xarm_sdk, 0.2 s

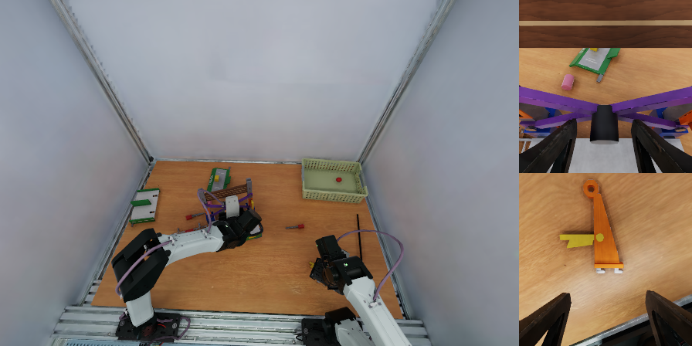R 148 -290 91, 18 -9 -98, -47 -88 -1, 65. L 383 68 117, 83 27 -49, 30 -95 -3, 49. Camera -51 -64 895, 63 2 -77, 3 -100 0
right.set_servo_cartesian([148.4, -289.6, 90.5, -179.6, -11.6, -28.1])
right.set_gripper_position(602)
left.set_servo_cartesian([382.8, 67.7, 116.5, -176.8, -60.7, 14.7])
left.set_gripper_position(447)

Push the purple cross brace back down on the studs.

right.set_servo_cartesian([148.6, -289.7, 90.6, -179.6, -11.5, -28.2])
right.set_gripper_position(607)
left.set_servo_cartesian([382.9, 67.7, 116.6, -177.1, -60.8, 15.0])
left.set_gripper_position(60)
